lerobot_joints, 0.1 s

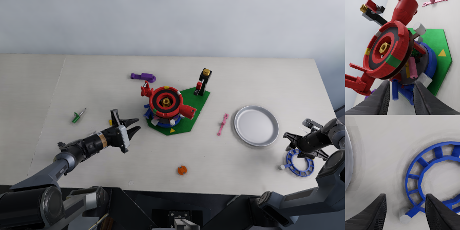R joints -42 99 -51 3 51 -8, 218 -457 64, -3 6 -100, -52 -86 -4, 43. L joints 10 78 -16 79 -53 14, 264 176 168, 61 -67 -42, -68 -18 -71, 25. Camera -17 24 871, 42 2 -91, 5 -100 0
{"right_j1.pos": -42.3, "right_j2.pos": 99.1, "right_j3.pos": -51.0, "right_j4.pos": 3.1, "right_j5.pos": 50.6, "right_j6.pos": -7.9, "right_grip.pos": 43, "left_j1.pos": 10.0, "left_j2.pos": 78.0, "left_j3.pos": -15.8, "left_j4.pos": 78.6, "left_j5.pos": -52.6, "left_j6.pos": 13.9, "left_grip.pos": 25}

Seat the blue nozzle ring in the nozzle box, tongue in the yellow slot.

{"right_j1.pos": -43.7, "right_j2.pos": 99.6, "right_j3.pos": -52.1, "right_j4.pos": 1.5, "right_j5.pos": 51.5, "right_j6.pos": -7.1, "right_grip.pos": 42, "left_j1.pos": 9.9, "left_j2.pos": 78.3, "left_j3.pos": -15.9, "left_j4.pos": 77.9, "left_j5.pos": -52.7, "left_j6.pos": 14.3, "left_grip.pos": 25}
